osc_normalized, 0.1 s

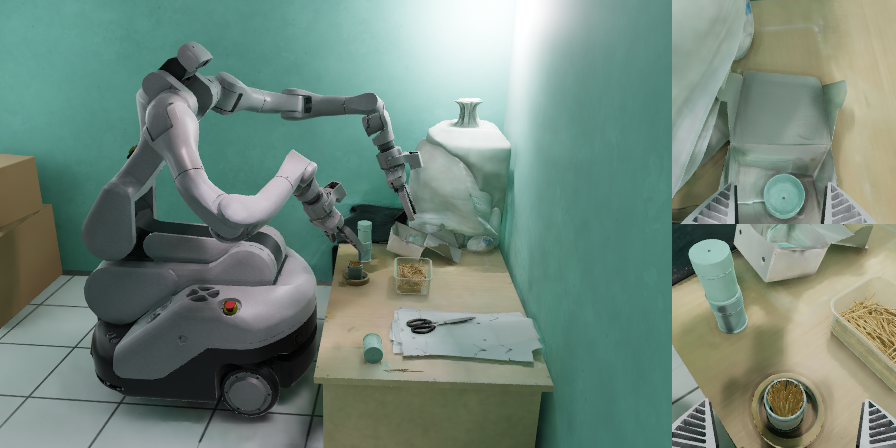R 435 95 138, 37 50 -78, 79 -61 -1, 104. L 637 359 153, 37 -4 -93, -9 -100 0, 61. Camera 584 -1770 887, -9 93 -34, 100 10 0

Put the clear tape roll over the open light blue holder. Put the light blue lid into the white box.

[-0.004, 0.005, -0.008, 0.000, 0.000, 0.000, -0.75, -0.021, -0.006, -0.028, 0.002, 0.014, -0.005, -0.02]
